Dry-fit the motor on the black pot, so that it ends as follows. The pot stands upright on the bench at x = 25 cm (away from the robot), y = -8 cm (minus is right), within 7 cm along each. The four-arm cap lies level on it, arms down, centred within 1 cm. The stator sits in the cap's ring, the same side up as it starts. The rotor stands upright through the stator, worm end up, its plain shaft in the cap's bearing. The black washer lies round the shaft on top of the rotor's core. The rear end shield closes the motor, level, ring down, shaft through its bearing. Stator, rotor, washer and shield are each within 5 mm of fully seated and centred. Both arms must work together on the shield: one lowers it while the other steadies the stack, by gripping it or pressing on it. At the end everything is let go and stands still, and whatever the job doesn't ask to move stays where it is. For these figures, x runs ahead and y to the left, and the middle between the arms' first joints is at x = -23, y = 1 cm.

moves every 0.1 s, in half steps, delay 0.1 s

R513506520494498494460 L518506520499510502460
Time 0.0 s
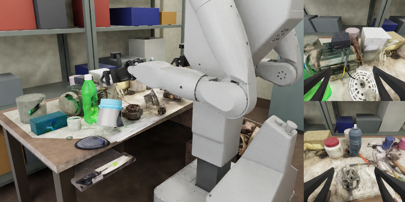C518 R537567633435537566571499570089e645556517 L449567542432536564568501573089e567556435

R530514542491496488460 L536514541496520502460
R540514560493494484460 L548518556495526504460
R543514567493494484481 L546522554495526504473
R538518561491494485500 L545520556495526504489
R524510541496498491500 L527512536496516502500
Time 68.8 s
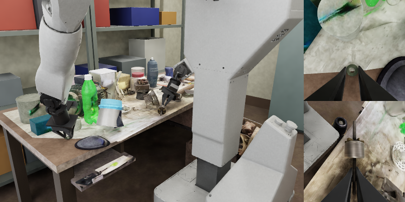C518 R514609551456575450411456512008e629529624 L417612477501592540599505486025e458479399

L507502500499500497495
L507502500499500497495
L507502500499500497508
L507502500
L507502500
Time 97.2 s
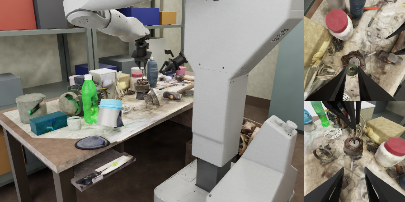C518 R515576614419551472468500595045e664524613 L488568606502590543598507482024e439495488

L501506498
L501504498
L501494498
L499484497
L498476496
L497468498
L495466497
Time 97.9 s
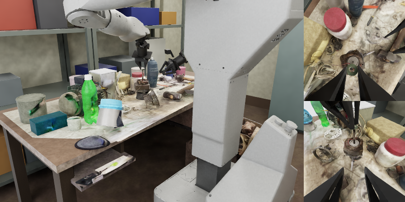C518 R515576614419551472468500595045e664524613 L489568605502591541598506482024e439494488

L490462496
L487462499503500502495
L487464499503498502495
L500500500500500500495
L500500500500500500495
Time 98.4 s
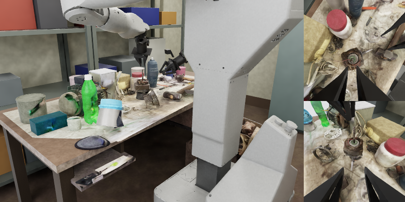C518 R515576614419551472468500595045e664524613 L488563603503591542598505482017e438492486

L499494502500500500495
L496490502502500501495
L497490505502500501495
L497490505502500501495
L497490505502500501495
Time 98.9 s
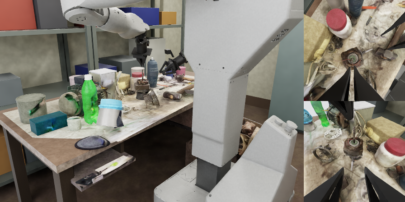C518 R515576614419551472468500595045e664524613 L488564602503591541598505482005e438492486

L495490504
L494490506
L496490507
L497490505502500501533
L497490505502500501533
L497490505502500501525
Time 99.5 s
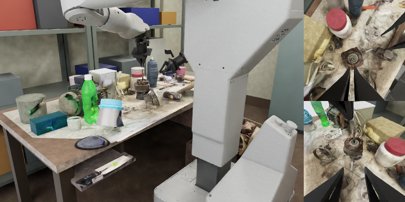C518 R515576614419551472468500595045e664524613 L488564602503591541598505482017e438492486

L497490505502500501507
L497490505
L495490504
L496492502
L495514509
L491532518
L491544515
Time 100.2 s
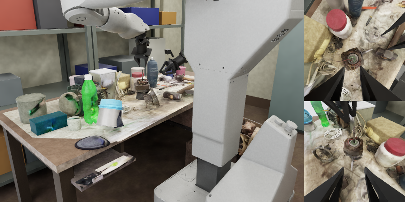C518 R515576614419551472468500595045e664524613 L487564603502591541598506482032e438493486

L500550507
L506548499
L507540500
L505522503e509526496
L504518505e509526496
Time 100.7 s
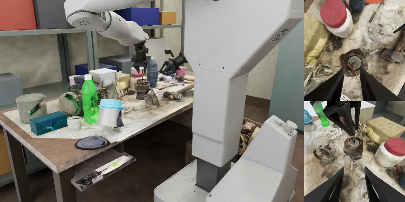C518 R515576614419551472468500595045e664524613 L487575605502591541598506482032e440497488

L502522501
L500520500
L502516501
L504512505
L504514505e508520498
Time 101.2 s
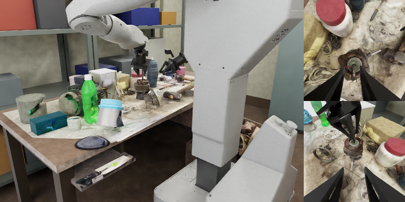C518 R515576614419551472468500595045e664524613 L486579605502591541598506482032e441500488

L503510502e508520495
L506514499
L503514499
L501508503
hold
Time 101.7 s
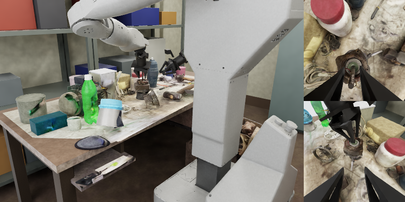C518 R515576614419551472468500595045e664524613 L487582605502591541598506482032e442503487

L503498502
L501498503
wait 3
L501498503
L503502502
L503506502
L503508502
L503510502
L503510499
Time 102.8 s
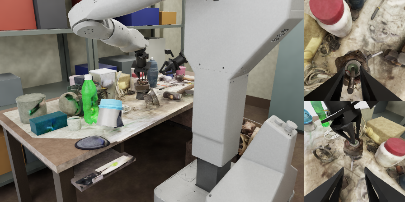C518 R515576614419551472468500595045e664524613 L487583606502591542598506482032e443504488

L503510499
L504510498e506514494
L503510499e506516494
L504508498
L499504497
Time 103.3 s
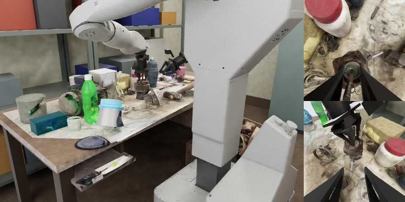C518 R515576614419551472468500595045e664524613 L488585606502591542598506482032e444506488

hold
hold
L498500496500500500495
L496500495500500500495
L498500496500500500495
L498502496500498500495
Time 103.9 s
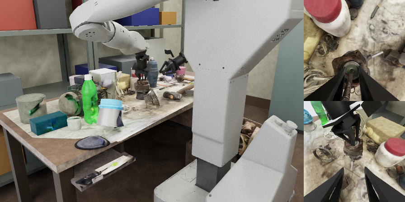C518 R515576614419551472468500595045e664524613 L488585606503591542598506482028e444506488

L498502499500498500495
L499502497500500500495
L499502497498500499495
L499500497498500499495
L498500499500500500508
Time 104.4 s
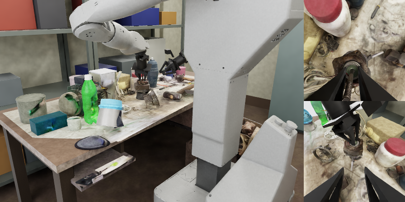C518 R515576614419551472468500595045e664524613 L488585606502591542598506482025e444506487

L498500499
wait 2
L500494500
L499490502
L499488502
L496486502
L496486502
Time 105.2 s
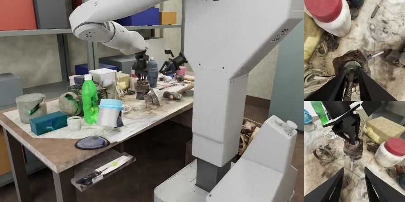C518 R515576614419551472468500595045e664524613 L488585606503591542598506482025e444506487

L497484501
L497482501
L497482501
L497484501
L496484502
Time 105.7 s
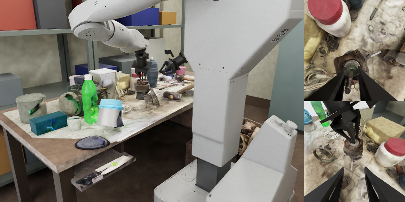C518 R515576614419551472468500595045e664524613 L488582606503591542598505482025e443506487

L497488501
L497494498
L497502498
L497506498
L497510501e498496503
L497510501
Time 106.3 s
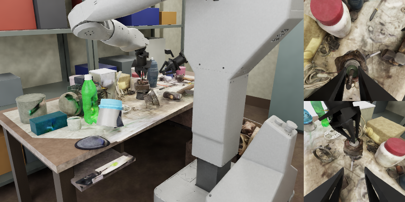C518 R515576614419551472468500595045e664524613 L488581606503591542598505482025e443505487

L500512500
L498510499
L500512500
L501514498
L500512500
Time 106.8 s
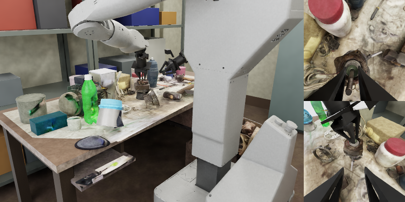C518 R515576614419551472468500595045e664524613 L487583606503591542598505482025e443505487

L500510500
L498508499
L501506498
L501504498
L501504498
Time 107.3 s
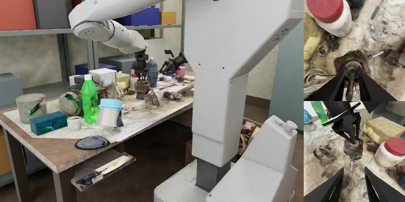C518 R515576614419551472468500595045e664524613 L487585606503591542598505482025e443505487

L501504498
hold
hold
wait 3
L500500500500500500514
L500500500500500500509
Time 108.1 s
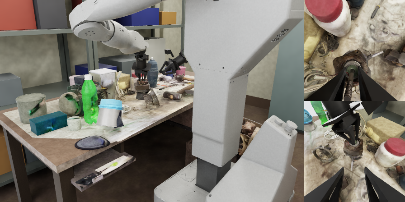C518 R515576614419551472468500595045e664524613 L487585606503591542598505482027e443505487

hold
hold
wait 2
L500472500
L500446500
L498424503
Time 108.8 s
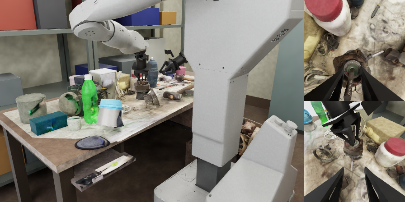C518 R515576614419551472468500595045e664524613 L488584605503591541598505482034e443505487

L492412509
L489410507505500503500
L492414497506500501500
L494460468509506501500e477456462
L491500443511514502500e478466437
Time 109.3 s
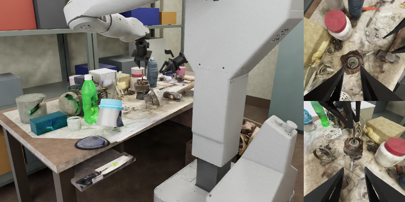C518 R515576614419551472468500595045e664524613 L489566605504590544598505481034e440499484

L484524427511516505500
L484516450506508501500
L493520451506508501500
L500524446510514504500e504516432
L500526436511518505500e509522416
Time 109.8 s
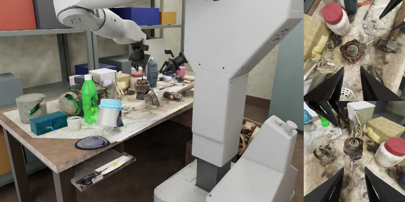C518 R515576614419551472468500595045e664524613 L487569592506586551595511470034e437494470

L497544418505516503500
L496542422507518504500
L495526443507514504500e514514428
L496518450510516504500e519518427
L497526444513520506500e521516421
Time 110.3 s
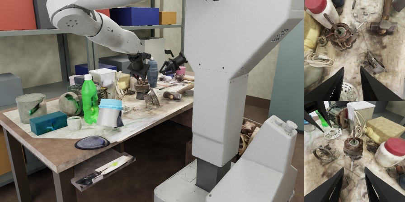C518 R515576614419551472468500595045e664524613 L486577577511582556588518456034e439496452

L510544426510524504500
L503544427507520504500
L500528451510522506500
L497518463512522507500e522514445
L500518469514524508500e527522449
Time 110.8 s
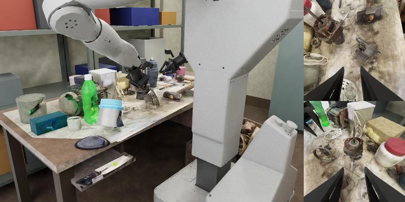C518 R515576614419551472468500595045e664524613 L488585562519578560577527441034e442497438

L502526466515528509500e529524450
L508534460504518505500
L506536468502516504500
L505520489510522506500
L501506503512520507500e517524484
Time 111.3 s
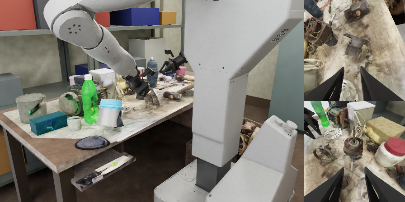C518 R515576614419551472468500595045e664524613 L489591556526573563562537431034e447501430

L500506507509514505500e521530485
L506512506509514505500e522534488
L516526493505516503500
L517522492500510500500
L507508507
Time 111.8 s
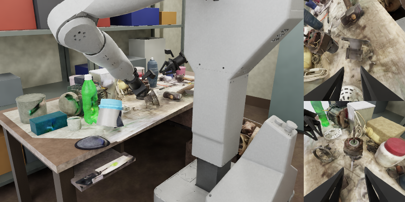C518 R515576614419551472468500595045e664524613 L490593558531570564550546426034e449505429

L502504513
L502504515e511522502
L501500510e511518497
L503502502
L507508493
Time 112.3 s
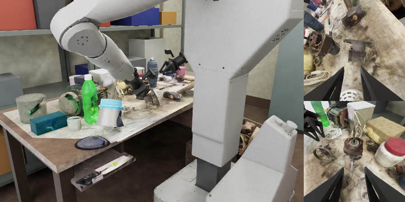C518 R515576614419551472468500595045e664524613 L490593561531569565549547427034e450508430

L502504497
hold
hold
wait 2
L500498500500502500540
L500498500500502500540
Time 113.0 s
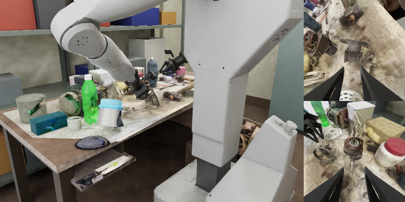C518 R515576614419551472468500595045e664524613 L491594560532570564549546426041e451508430

L499498502500500500527
L499498502500500500508
hold
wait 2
L505512510
L511526521497502501500
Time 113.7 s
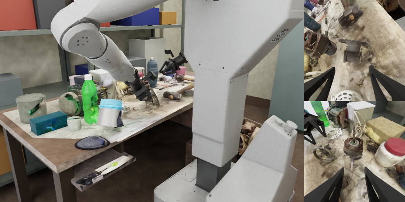C518 R515576614419551472468500595045e664524613 L491594560532570564549546426073e451509430

L514530527
L518528528
L515526521500502500500
L512524519
L510516511
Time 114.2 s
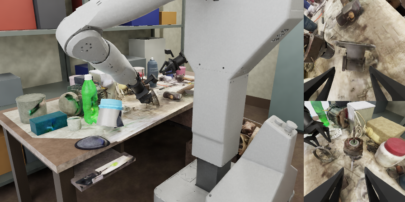C518 R515576614419551472468500595045e664524613 L493600566533571563548545424073e451514436

L511512509e510520506
L509514508e511520505
L509516505
L507514507
L506512509
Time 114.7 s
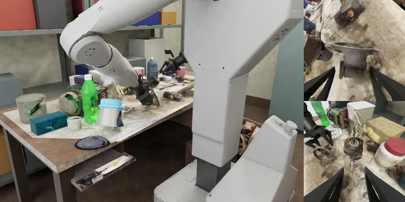C518 R515576614419551472468500595045e664524613 L495603568533570563548545425073e453517439

L505508508
L506508506
L506508506
L505508503
L504504500
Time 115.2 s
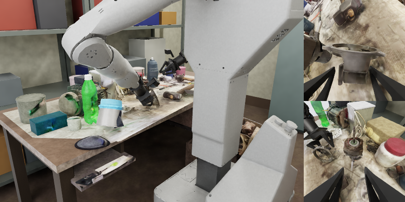C518 R515576614419551472468500595045e664524613 L495605570533570563547545424073e453519441

L503504499
L502504497
L502504497
L502502497
hold
L501502498500500500460
L503502499500500500460
L503502499500500500460
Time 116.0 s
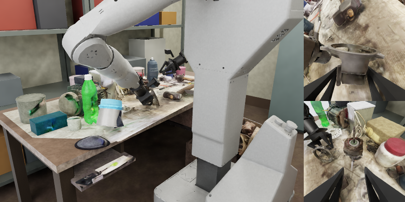C518 R515576614419551472468500595045e664524613 L496605570533570563547545424057e453519441

L501502498500500500460
L501502498500500500460
L501502498500500500460
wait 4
L503474499
L502448501
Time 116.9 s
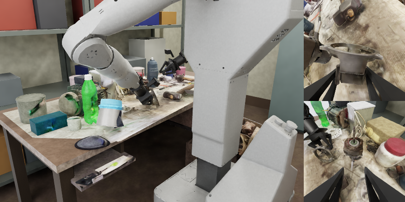C518 R515576614419551472468500595045e664524613 L496605570533571563547545424054e453518441

L495438504508508514490
L489440510518516528490
L481442516523518535490
L483442516522516533490
L485440517520516531490
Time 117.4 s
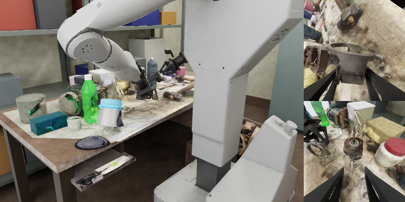C518 R515576614419551472468500595045e664524613 L496595569527570565530558425054e451514438

L483436520520516531490
L479430522520516531490
L477428526522516533490e494482491
L476426527522516533490e494484491
L479430527520516531490
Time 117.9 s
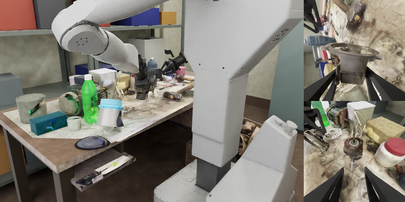C518 R515576614419551472468500595045e664524613 L491581574518565574499575434053e448509437

L483434527519518530490
L480430532519518533490
L477426537521518534490
L477428537522518533490
L480434537520518531490
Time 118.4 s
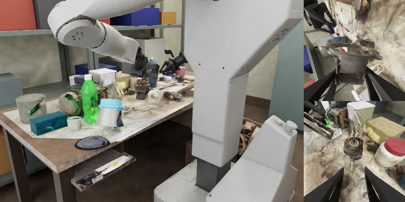C518 R515576614419551472468500595045e664524613 L487567580512557581468580449053e446504437

L481438538520516531490
L485440540520518531490e494496513
L488444542520518531490e495500516
L491452541520518531490
L495460539520518531490
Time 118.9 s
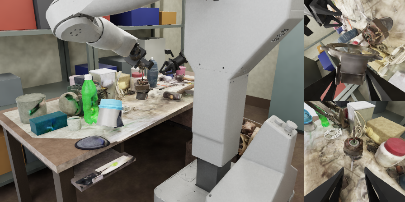C518 R515576614419551472468500595045e664524613 L483554588511547588439573469053e444502440

L495464539520518531490
L490466539520518531490
L494472536520518531490
L497476536519518533490
L502486532518518532490
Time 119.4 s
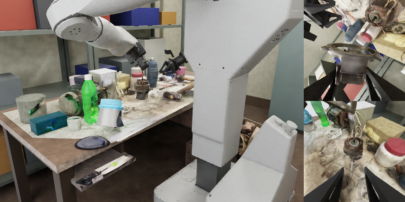C518 R515576614419551472468500595045e664524613 L482549596514535593417555491053e442502445

L502488532520518531490e505518519
L501492529522518530490e507522516
L502504523520516529490
L509518515517516529490
L510518514517516529490
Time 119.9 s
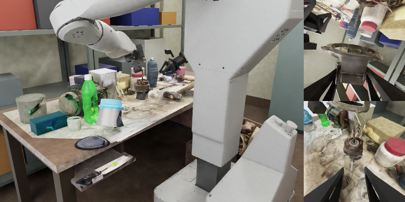C518 R515576614419551472468500595045e664524613 L482548602520525595405529512053e443504450

L506504513513510517490
L504500509508506510490e510520504
L502502508506504506490e512522500
L509510505506504506490
L512512503
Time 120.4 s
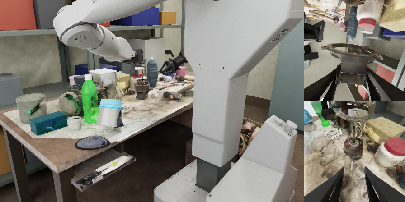C518 R515576614419551472468500595045e664524613 L481552604523520595403513520053e444508451

L510506504
L504502505
L503502507
L504500505
L504496505e506510499
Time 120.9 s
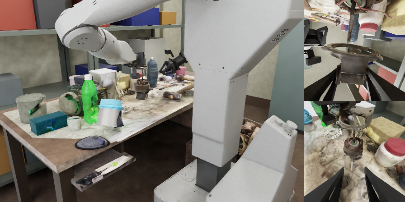C518 R515576614419551472468500595045e664524613 L483555604524520595403513521053e445510452

L502492504e506508499
L503494502
L502494501
L501492503
L501492503
L501492503
L502496504
L505502503
L508506503
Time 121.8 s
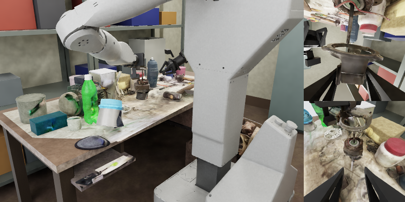C518 R515576614419551472468500595045e664524613 L483556604524520595403513521053e446511452

L508508503
L508510503
L508510503
L506510501
L506512501
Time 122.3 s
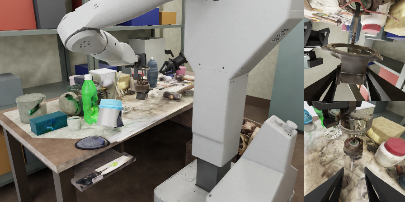C518 R515576614419551472468500595045e664524613 L486556605525519595403513523053e446512453

L504510500
L503504499
hold
hold
hold
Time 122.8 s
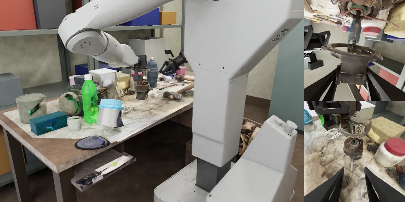C518 R515576614419551472468500595045e663524612 L486558605525520595403513523053e446513454

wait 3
R493520493500502496484
R484542488504502490484
R478552482503502488492
R474544481504502490500
R476536490504502493500
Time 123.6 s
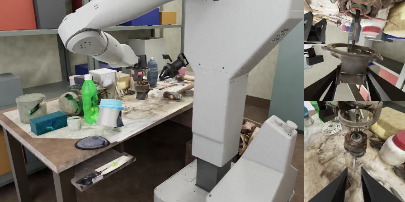C518 R513585611422557473468501595029e660528611 L486558605524519595403513522053e446513454

R479534492504502493500
R483534494501502494500
R484532492502502497500
R486528496
R489524495
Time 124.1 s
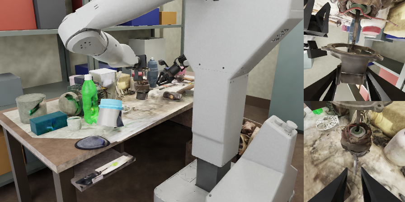C518 R509593609425561476470501595029e655533609 L486558605524519595403513522053e446513454

R492516497501500498500
R494512499
R493510500
R494514501
R494516499
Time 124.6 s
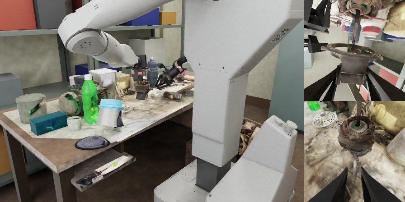C518 R508597609425562476470501595029e653535608 L486558605524519595403513522053e446513454

R492514497
R494510499
R496504500
hold
hold
